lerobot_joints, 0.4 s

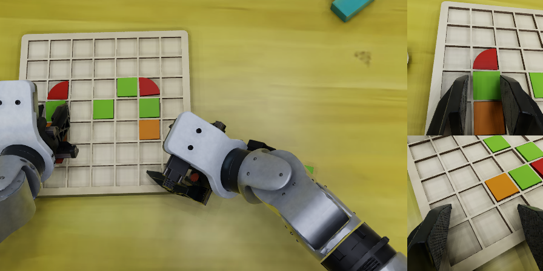R joints -37 -27 41 5 23 27 25, 299 31 16, 36 76 -55, 91 -41 2, 59. L joints -21 43 -19 -6 -66 33 29, 353 172 22, 79 -7 -61, 0 -99 12, 27. Camera 100 -19 705, 31 0 -95, 1 -100 0
{"right_j1.pos": -36.9, "right_j2.pos": -26.5, "right_j3.pos": 41.5, "right_j4.pos": 5.4, "right_j5.pos": 23.1, "right_j6.pos": 27.0, "right_j7.pos": 25.0, "right_grip.pos": 72, "left_j1.pos": -21.1, "left_j2.pos": 42.9, "left_j3.pos": -18.8, "left_j4.pos": -6.2, "left_j5.pos": -65.9, "left_j6.pos": 33.5, "left_j7.pos": 28.9, "left_grip.pos": 33}

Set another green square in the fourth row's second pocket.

{"right_j1.pos": -36.2, "right_j2.pos": -26.4, "right_j3.pos": 43.1, "right_j4.pos": 6.2, "right_j5.pos": 22.6, "right_j6.pos": 29.0, "right_j7.pos": 24.7, "right_grip.pos": 72, "left_j1.pos": -21.7, "left_j2.pos": 43.0, "left_j3.pos": -18.2, "left_j4.pos": -7.2, "left_j5.pos": -67.5, "left_j6.pos": 35.1, "left_j7.pos": 30.9, "left_grip.pos": 41}
